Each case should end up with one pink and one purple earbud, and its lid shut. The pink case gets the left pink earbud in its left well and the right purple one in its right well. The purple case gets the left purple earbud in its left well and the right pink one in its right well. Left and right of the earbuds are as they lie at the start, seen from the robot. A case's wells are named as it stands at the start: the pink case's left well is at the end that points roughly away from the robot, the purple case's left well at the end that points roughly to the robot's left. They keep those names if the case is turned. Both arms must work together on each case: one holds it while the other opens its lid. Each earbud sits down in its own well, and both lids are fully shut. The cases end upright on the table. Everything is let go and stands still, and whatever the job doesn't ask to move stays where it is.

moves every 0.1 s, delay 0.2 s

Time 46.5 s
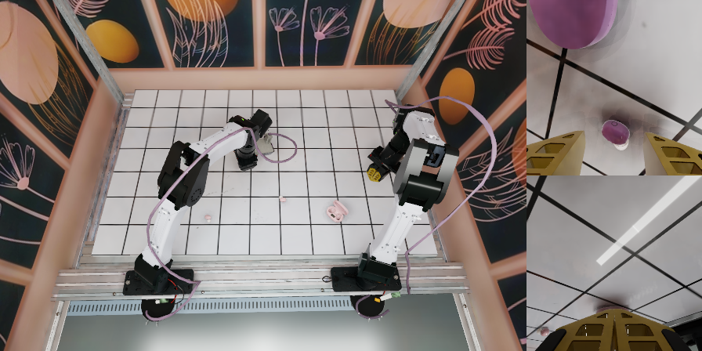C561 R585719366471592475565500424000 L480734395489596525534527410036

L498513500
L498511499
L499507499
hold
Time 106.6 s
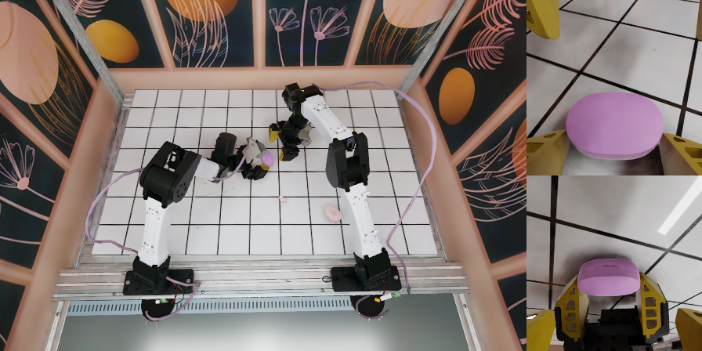C561 R508722397457589484536500407078 L499736395581547534538502407058

L500504497
L500503498
L499503498
L499503498
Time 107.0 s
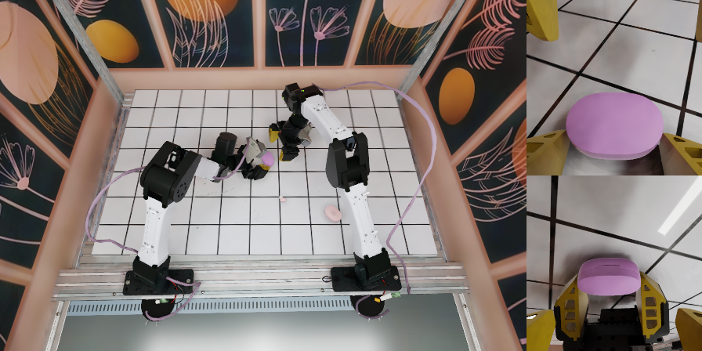C561 R508722397457589484536500407078 L499736395582547533537502407058

L499503498
L499503498
L500503498
L500503498
L499503498
L499503498
L499503498
R494507499 L499503498
R488513498 L499503498
R484517498 L499503498
R487516500 L499503498
R489518502 L499503498
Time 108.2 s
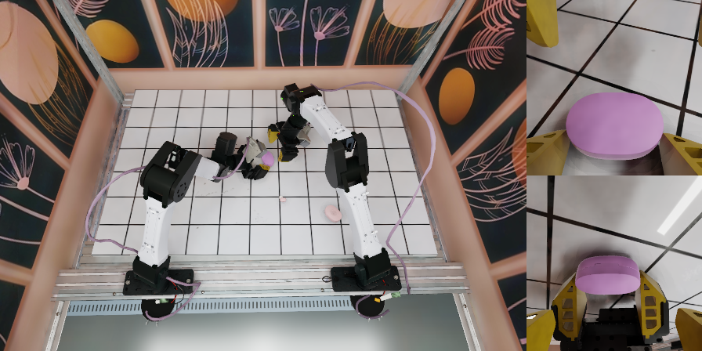C561 R505722396457589483537500407078 L499736395582547533537501407058

R492521504 L499502498
R493522504 L499503498
R492521503 L499503498
R494520503 L500502498
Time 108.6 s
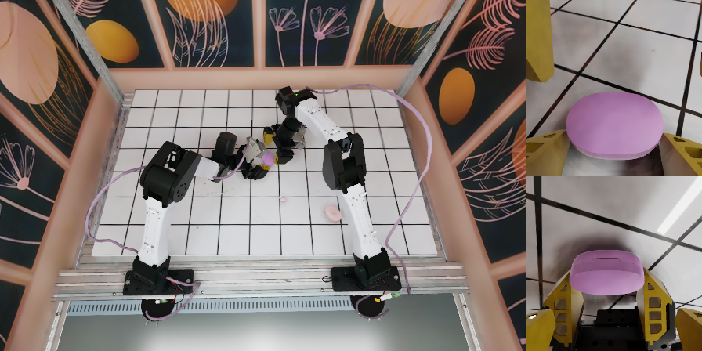C561 R503724395457589484537501407078 L499736395582547533537501407058

R495522502 L500502498
R495522503 L499502498
R495525502 L499502498
R495524501 L499502498
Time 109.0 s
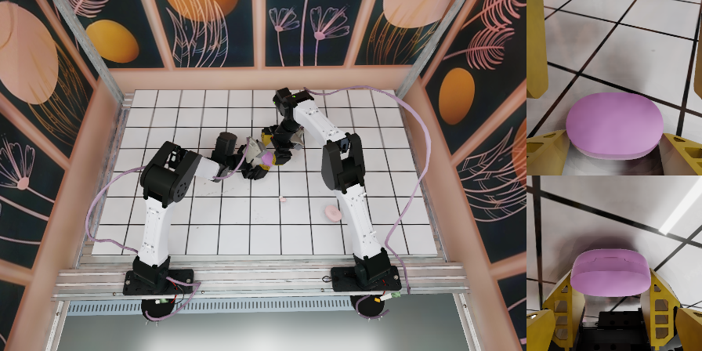C561 R501725395457589484537502407078 L499736395582547533537501407058

R496522501 L499502498
R498519502 L499502498
R498517503 L500502498
R499517503 L499502499
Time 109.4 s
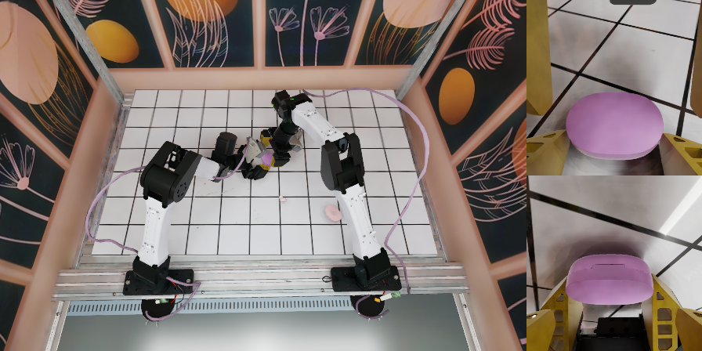C561 R500727395457589484537501407078 L499736395582547533537501407058

R499515502 L500502499
R500510501 L500502499
R500504501 L499502499
L499502499
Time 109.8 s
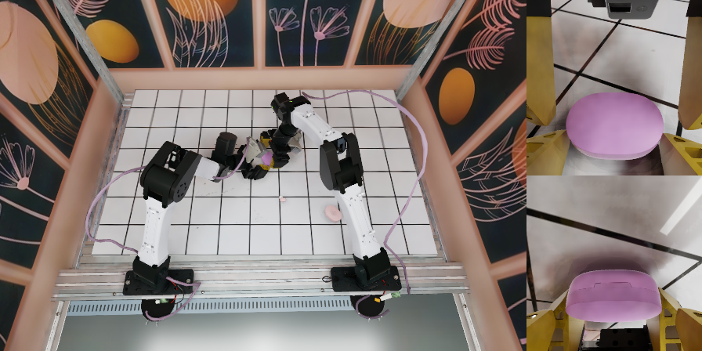C561 R500731395457589483536500407078 L499736395582547533537501407058

L499502499
L500502499
L500502499
L500502499
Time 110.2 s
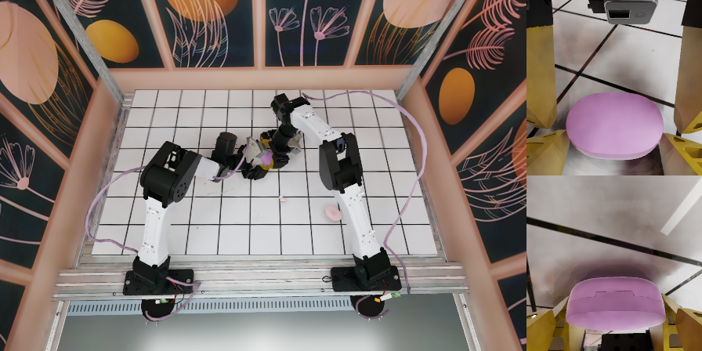C561 R500732395457589484536500407078 L499736395582547533537501407058

L500502499
L500502499
L500502499
R500499499500500499495 L500502499
R500499500500500499495 L500502499
R500499500500500499495 L500502499
R501499500500500500495 L500502499
R501498500499500500495 L500502499
R501499500499500500495 L500502499
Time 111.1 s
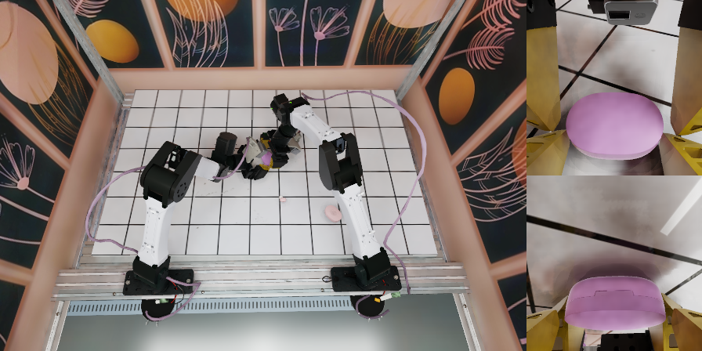C561 R500732395457589484536500407071 L499736395582547533537501407058

R501498500500500500495 L500502499
R502500499499500499495 L500502499
R502501498499500499495 L500502499
R502500498499500499495 L499502499
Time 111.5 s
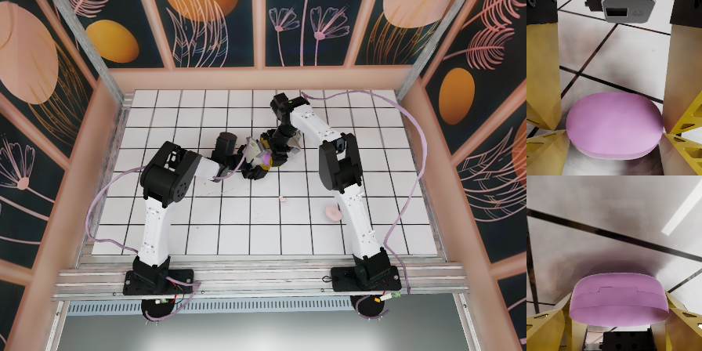C561 R499731396457589484536501407064 L499736395582547533537501407058

R501501499499500500495 L500502499
R501501499499500500495 L500502499
R501500500499500500495 L500502499
R501501500500500500495 L499502499
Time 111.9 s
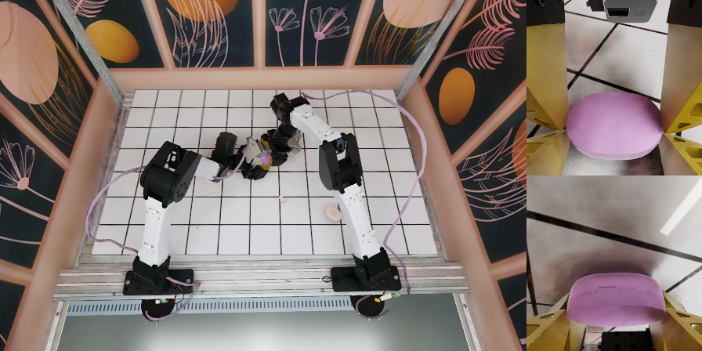C561 R500731395457589484536500407059 L499736395582547533537501407058

R501501500500500500495 L500502499
R502499500498500503508 L500502499
R502497500497500507500 L499502499
R502495500495500511500 L500502499
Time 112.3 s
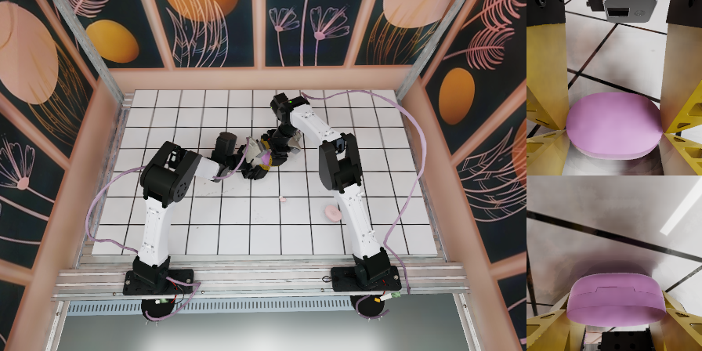C561 R500731395457589484536500407059 L499736394582547533537501407058

R501494499494500514500 L500502499
R502493499493500516500 L500502499
R503492500494500517500 L500502499
R504492500494500517500
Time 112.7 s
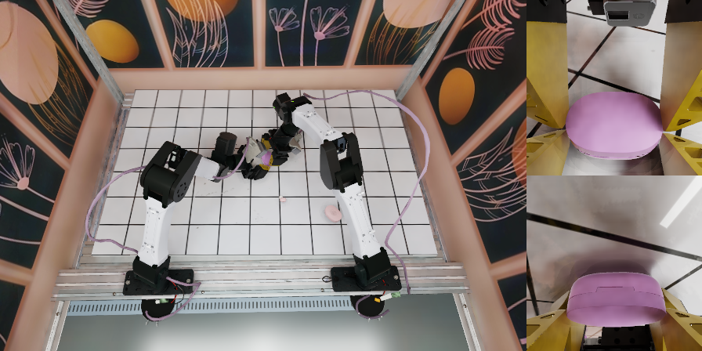C561 R500731396451585481536500407059 L499736394582547533537501407058

R505491500494500517500 L499502499
R504492501496499513500 L499502500
R503493501497499510500 L499502500
R503494501499499507500 L499502500
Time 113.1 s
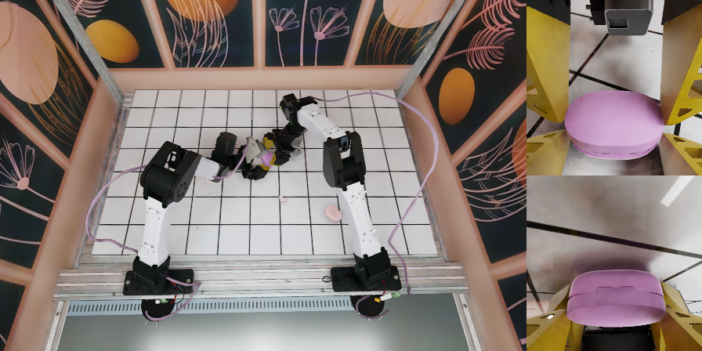C561 R500730396442578477536499407059 L499736394582547532537500407058

R503494501500499505500 L499502500
R503494501500500504500 L499502500
R503494500500500504500 L499502500
R503495500500499504500 L499502500
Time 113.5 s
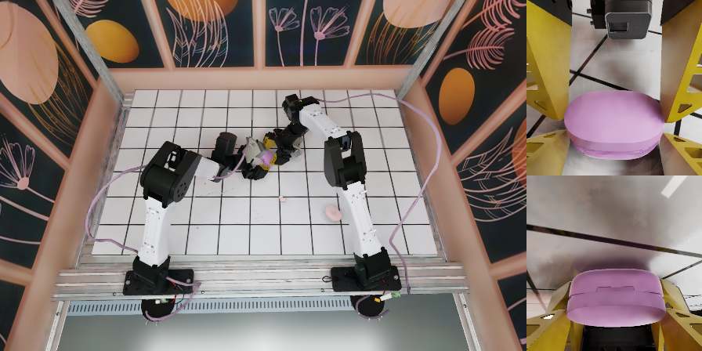C561 R501730396439575475536499407059 L499736394582547532537500407058

R503495500500499503500 L499502500
R502495501 L499502500
R502496500 L499502501
R501497501 L499502501
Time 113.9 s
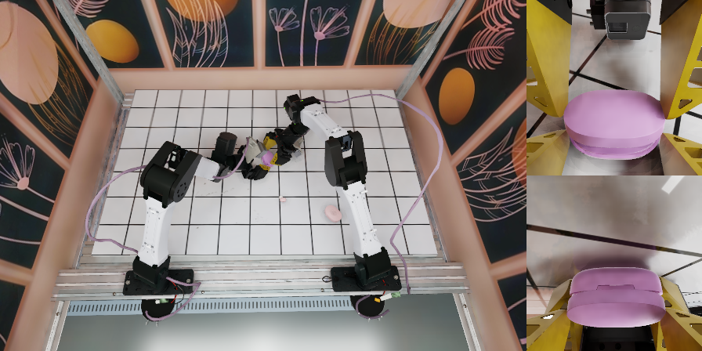C561 R501729396437573475536499407059 L499736394582547532536500407058

R500498501 L499502501
R500498500 L499502501
L499502501
L499502501
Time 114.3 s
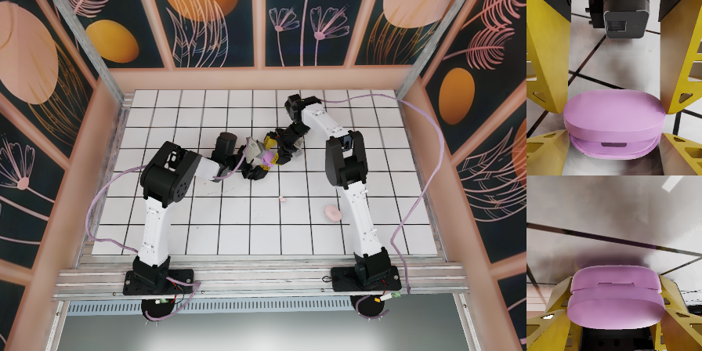C561 R501729396436572474537500407059 L499736394582547532536501407058

L499502501
L499502501
R500499500500501499514 L499502501
R500499501500501499511 L498502501
R499499501501501500505 L499502501
R497499501 L499502501
